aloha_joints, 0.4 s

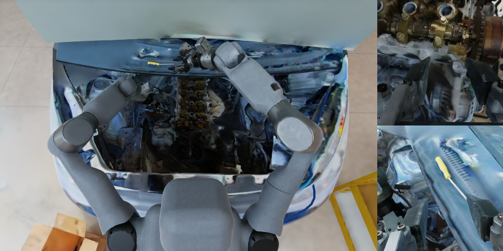R joints -107 -73 77 64 111 -23 -37, 671 92 1204, 39 71 -59, 91 -40 12, 46. L joints 119 60 -64 -72 -83 1 51, 609 122 931, 15 -59 -80, -99 -15 -7, 41. Camera -32 22 1986, 46 0 -89, 1 -100 1
[2.073, 1.042, -1.123, -1.264, -1.457, 0.020, 0.893, 0.46, -1.864, -1.283, 1.335, 1.110, 1.945, -0.408, -0.653, 0.52]

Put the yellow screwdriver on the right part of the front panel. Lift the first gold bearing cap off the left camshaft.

[2.202, 1.224, -1.147, -1.010, -1.424, -0.024, 1.070, 0.37, -2.026, -1.491, 1.330, 0.702, 1.856, -0.364, -0.944, 0.43]
